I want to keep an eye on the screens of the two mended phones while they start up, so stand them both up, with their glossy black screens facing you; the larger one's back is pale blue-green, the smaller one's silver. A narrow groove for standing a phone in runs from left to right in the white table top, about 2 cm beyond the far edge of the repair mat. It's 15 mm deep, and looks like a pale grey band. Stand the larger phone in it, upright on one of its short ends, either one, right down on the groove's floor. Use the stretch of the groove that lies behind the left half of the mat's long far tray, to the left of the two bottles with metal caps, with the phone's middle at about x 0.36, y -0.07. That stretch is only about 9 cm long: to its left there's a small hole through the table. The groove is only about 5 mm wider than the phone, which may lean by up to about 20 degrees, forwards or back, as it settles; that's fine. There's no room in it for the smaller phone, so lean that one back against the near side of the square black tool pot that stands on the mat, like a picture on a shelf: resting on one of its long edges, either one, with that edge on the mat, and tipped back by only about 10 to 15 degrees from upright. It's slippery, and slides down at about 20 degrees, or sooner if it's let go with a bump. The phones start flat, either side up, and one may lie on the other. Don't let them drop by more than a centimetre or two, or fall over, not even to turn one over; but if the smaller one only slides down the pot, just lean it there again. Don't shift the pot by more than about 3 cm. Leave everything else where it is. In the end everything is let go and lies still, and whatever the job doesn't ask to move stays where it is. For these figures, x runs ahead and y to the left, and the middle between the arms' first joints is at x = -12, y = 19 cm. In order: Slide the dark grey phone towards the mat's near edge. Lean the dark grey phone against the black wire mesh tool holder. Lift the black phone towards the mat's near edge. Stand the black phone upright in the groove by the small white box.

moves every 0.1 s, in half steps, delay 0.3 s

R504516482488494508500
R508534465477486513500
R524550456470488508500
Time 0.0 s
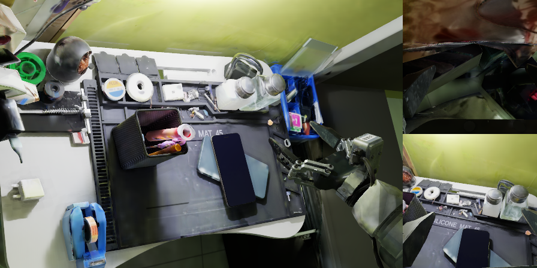C551 R623630315465556575589496544102e660576169 L398633302519582554595499468102e429578184

R525556452467494503500e557446529
R515534471479498502500e546448523
R514534474484504490500
R513540470483510486500
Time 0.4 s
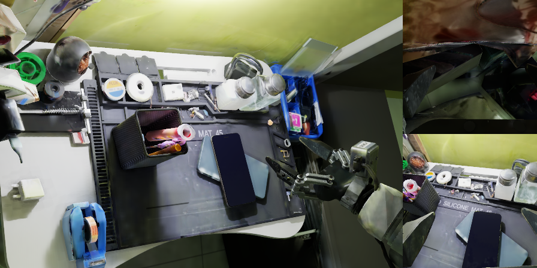C551 R624637308455565561585511551102e665573172 L398633302519582554595499468102e429578184

R502530474486508489500e522464511
R500524480489510487500e525462516
R501524478487510485500
R496520481490510490500
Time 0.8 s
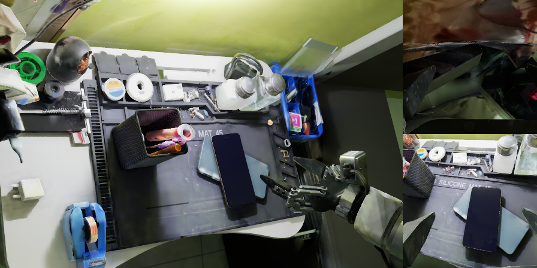C551 R627644302462575554588512545102e670566174 L398633302519582554595499468102e429578184

R496510491495508495500e519480516
R495510493495508495500e526470522
R499512487494506490500
R497512487495506493500
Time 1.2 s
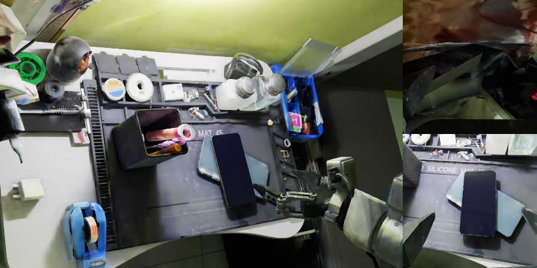C551 R628649299473582551593507537102e673563176 L398633302519582554595499468102e429578184

R495508493497506493500e520484521
R497510493495508493500e528478531
R496510489493506492500
R496506491
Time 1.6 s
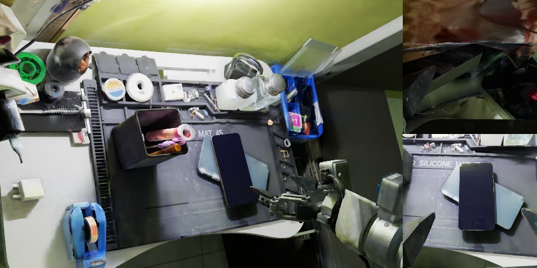C551 R629651297481585550595503531102e676560179 L398633302519582554595499468102e429578184

R494500501e507490508
Re507488506
hold
hold
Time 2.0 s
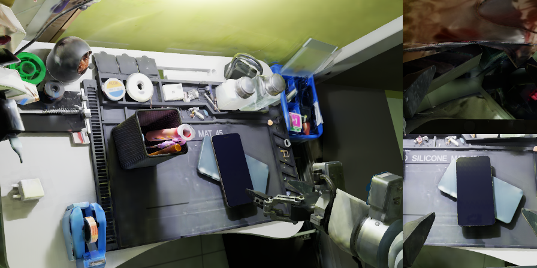C551 R628652296486587548596500528102e679559183 L398633302519582554595499468102e429578184

hold
R496522518500500500493
R492546535500500500493
R492542535502500502495e540504577
R492538527500500502493e543488581
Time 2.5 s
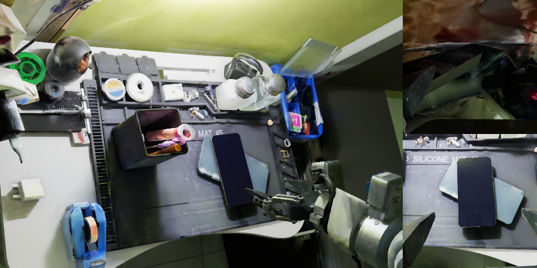C551 R628654297486587548596500528100e681559187 L398633302519582554595499468102e429578184

R496540520498498498494
R495536521500500500495
R496524518e523486562
R498520510e526472567
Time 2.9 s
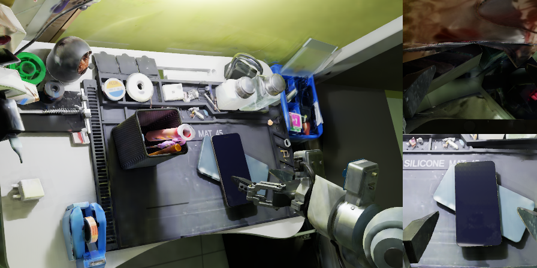C551 R626662303486587548596500528091e688560200 L398633302519582554595499468102e429578184

R500522502
R500524498
R501512504e509488533
R502508502e511482535
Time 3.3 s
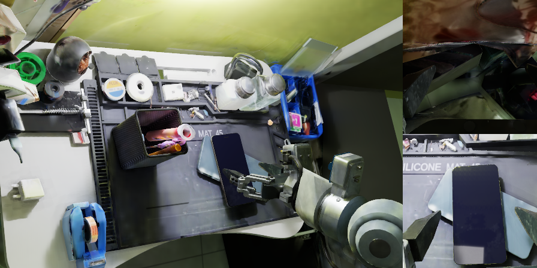C551 R625666306485586549596501528089e691559210 L398633302519582554595499468102e429578184

R502512498
R501516496
R502514500
R502512502
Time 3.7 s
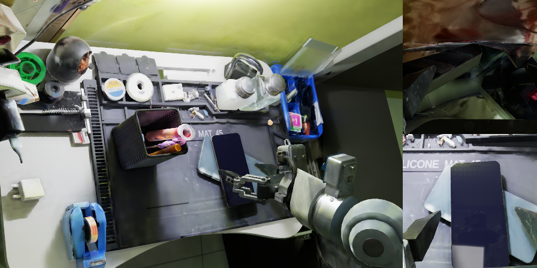C551 R625669306485586548596501528089e693557215 L398633302519582554595499468102e429578184

R502506502e503496515
Re503494513
hold
hold
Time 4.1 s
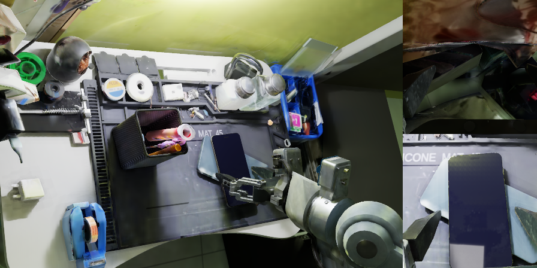C551 R625671306486586548596501527089e693557217 L398633302519582554595499468102e429578184

hold
R500500500500500500460
R500500500500500500460
R500502500500500500460
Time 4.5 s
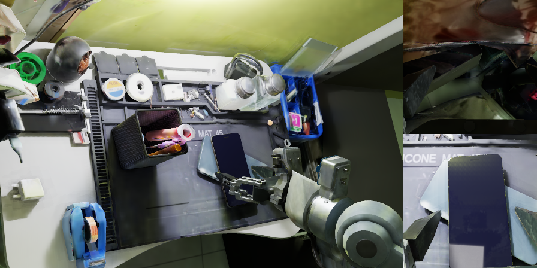C551 R625671306486586548596501528089e693557218 L398633302519582554595499468102e429578184

R500500500500500500460
R500500498500500500460
R500500498500500500460
R482486480
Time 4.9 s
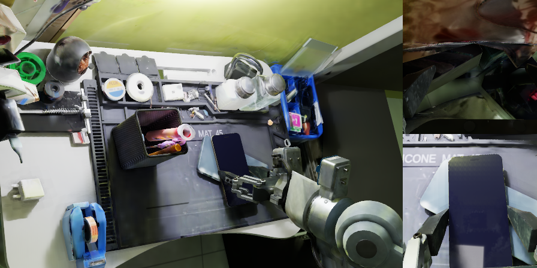C551 R625671306486586548596501528070e693556218 L398633302519582554595499468102e429578184

R464472461500502500490
R462472469
R458482466502502502490
R455492455500504500490
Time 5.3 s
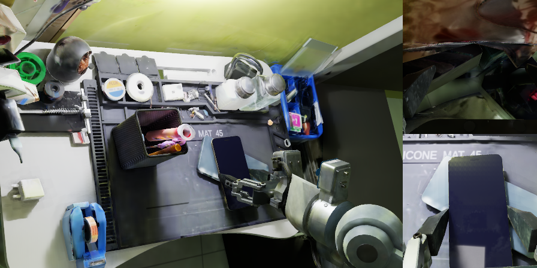C551 R624670303487587548596500527070e693556217 L398633302519582554595499468102e429578184

R444492449
R444494455502502502490
R450500456502504502490
R453500461
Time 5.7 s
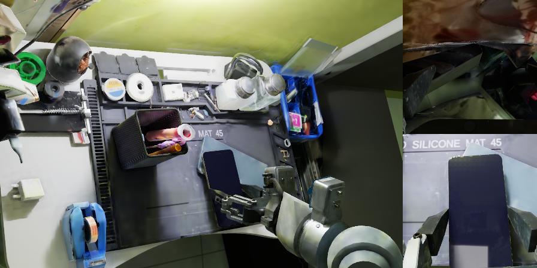C551 R615668293488587548597500525070e691559213 L398633302519582554595499468102e429578184

R468498477502502502490
R475502484
R479506485502502502490
R481508485
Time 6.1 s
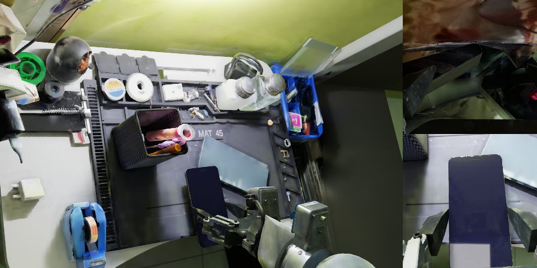C551 R608668285489587548597500523070e689565209 L398633302519582554595499468102e429578184

R486506491
R489504493500502500490
R493502496
R494504501
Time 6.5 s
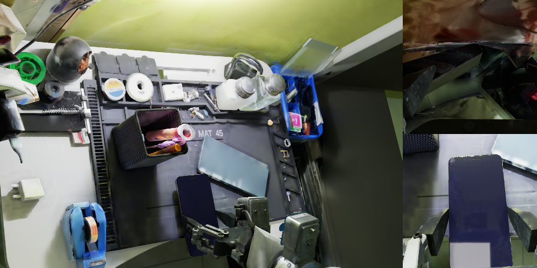C551 R604670282488587549598501522070e687569206 L398633302519582554595499468102e429578184

R496508501
R498512502
R498508502
R497502503
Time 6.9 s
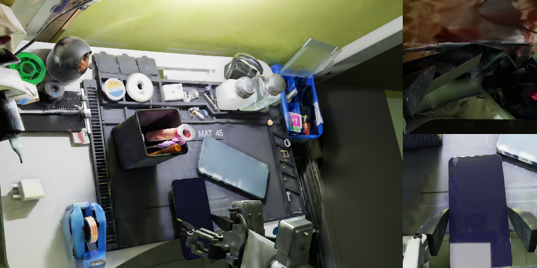C551 R603672281489587548598501521070e686571204 L398633302519582554595499468102e429578184

R497498505
R497496505
R499496504
R499496504
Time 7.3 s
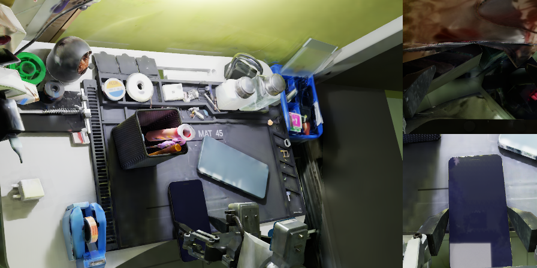C551 R603673281489587548598501521070e685572204 L398633302519582554595499468102e429578184

R499496504
R500498502
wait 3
R500500500500500500514
R500500500500500500514
R500500500500500500512
hold
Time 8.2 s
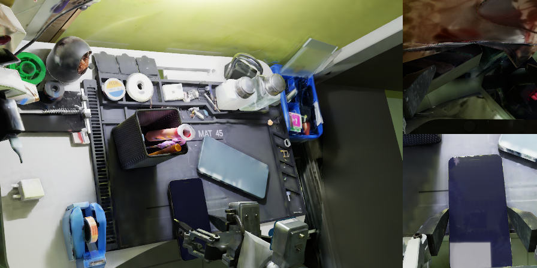C551 R603673281489587549598501521070e685573204 L398633302519582554595499468102e429578184

hold
hold
hold
R505482487501502504500
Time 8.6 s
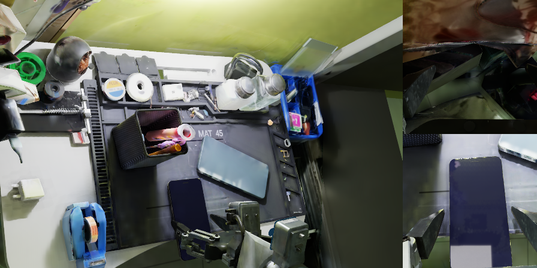C551 R603673281489587549598501521082e686571204 L398633302519582554595499468102e429578184

R510462472502502511500
R511466470505502524493
R512482476507504532493
R524496477507504532489
R528500477505504532492
R531502478505504532489
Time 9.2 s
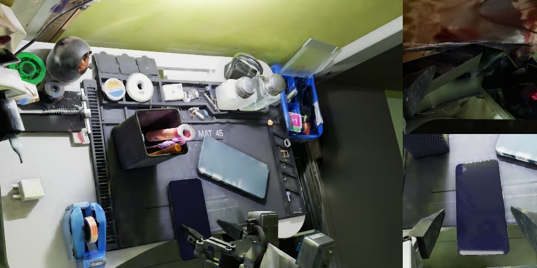C551 R603666278478582553597514519079e691556208 L398633302519582554595499468102e429578184

R531500480505504532493e489466465
R533502481505504532490e487482458
R533500483505504534493
R533506483503504533490
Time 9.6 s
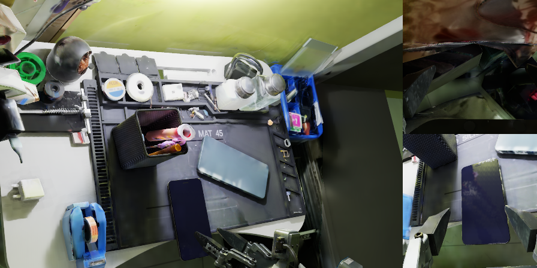C551 R606664274458570558590539519067e692543209 L398633302519582554595499468102e429578184

R531510482501502533493e489524467
R527514481500502535493e487538464
R528516484498504534495
R526520483497502534494
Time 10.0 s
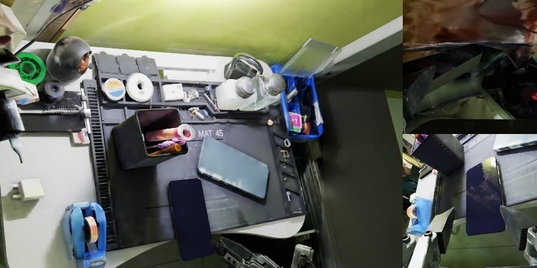C551 R609662271441554561576562519056e690542203 L398633302519582554595499468102e429578184

R524520483496502536500
R524520483494504536494
R524522483493504533500
R521520486490504535494
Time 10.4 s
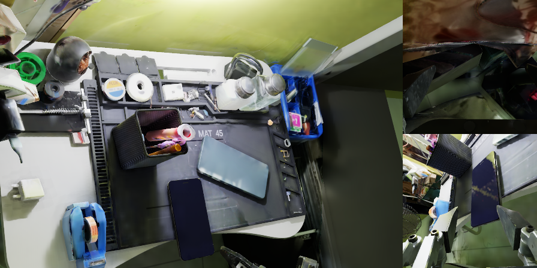C551 R613663267429536561556581518049e688552198 L398633302519582554595499468102e429578184

R521520488490504535500
R515524495490506535500
R510528500488506534500
R503526507486506534500
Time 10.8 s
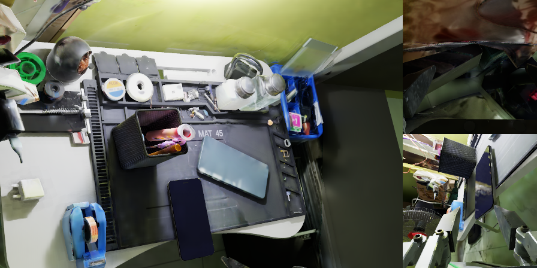C551 R617665263422516561529595511042e683566195 L398633302519582554595499468102e429578184

R499526512486508534500e461572493
R487520520491506521495e467552491
R481514522497502505495
R481504522
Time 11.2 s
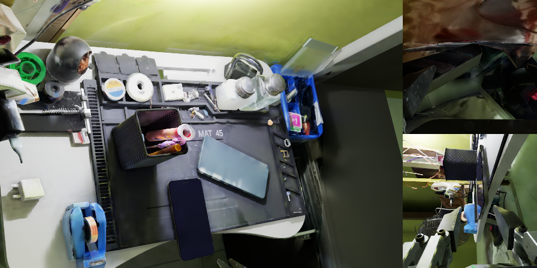C551 R617669264422503563506600503041e679578194 L398633302519582554595499468102e429578184

R480500518502500502494
R483500513500500502495
R483502511
R486500509
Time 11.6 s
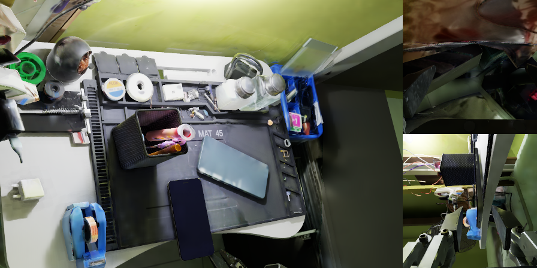C551 R614671267423500564501600500036e675584194 L398633302519582554595499468102e429578184

R487498511
R487500511e490510492
R488500510e488510491
R494498507
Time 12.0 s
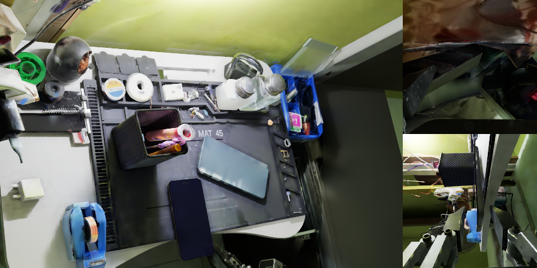C551 R612671269423501564501600500032e674585194 L398633302519582554595499468102e429578184

R497498503
hold
hold
hold
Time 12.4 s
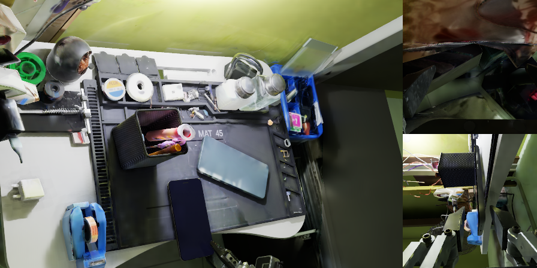C551 R610671271423500564500600500032e673586193 L398633302519582554595499468102e429578184

R500504500500500502493
R500508500500500502493
R500506500500500500469
R498502500500500500473
R498500500500500500484
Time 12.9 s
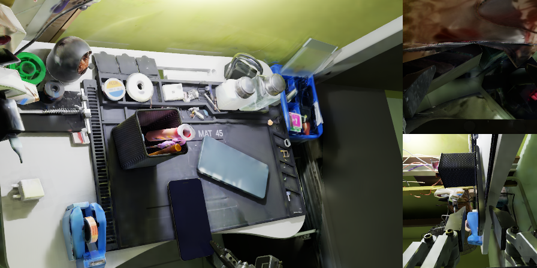C551 R610671271423500564500600500027e673586193 L398633302519582554595499468102e429578184

R498500500500500500492
R498500500500500500492
R498498500502500500492
R496474501504496499492
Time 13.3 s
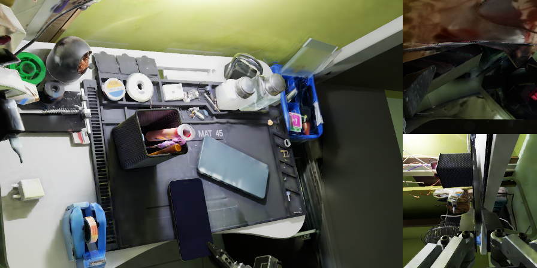C551 R610672271423500564500600500009e673586193 L398633302519582554595499468102e429578184

R496450501507494497492
R495446505516484491492
R490456506523476487492
R492460510526476485492
R490462510525476487492e521482525
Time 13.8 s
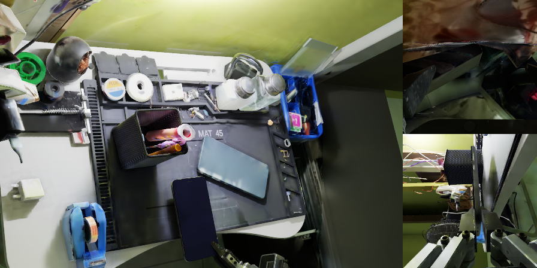C551 R609665270419499559503600505009e677582194 L398633302519582554595499468102e429578184

R488462508525474487492
R492464510526476485492
R489464512526476485492
R488468510523474487492
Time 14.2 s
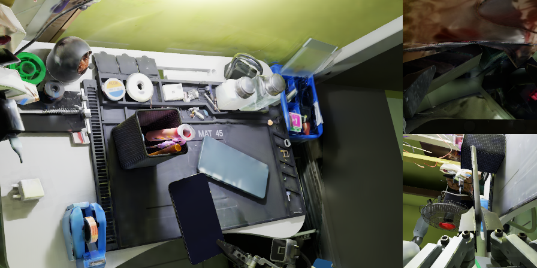C551 R607659270410499544510597522009e681578200 L398633302519582554595499468102e429578184

R486474515523474487492
R485480523525476487492
R481484529528476486492
R479490530526474485492
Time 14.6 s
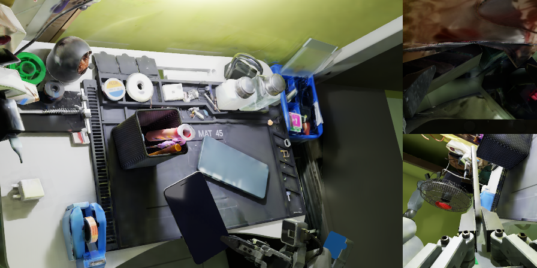C551 R605653272403504525515589543009e686573208 L398633302519582554595499468102e429578184

R480490534525474487492
R478492534525476487492
R479494532525476487492e509496553
R479490532525474487492e508494555
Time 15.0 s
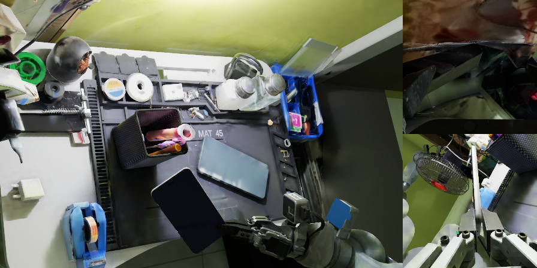C551 R601651276401510510514580559009e689572216 L398633302519582554595499468102e429578184

R479492532526474485492
R477492532525474487492
R479492532525474487492
R480492533525476487492
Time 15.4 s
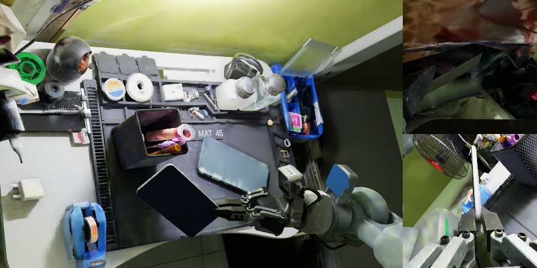C551 R597651282403522492509565576009e690572226 L398633302519582554595499468102e429578184

R485496531525476487492
R487500530523474487492e494508544
R493506533523474487492e494510546
R499512531525474487492
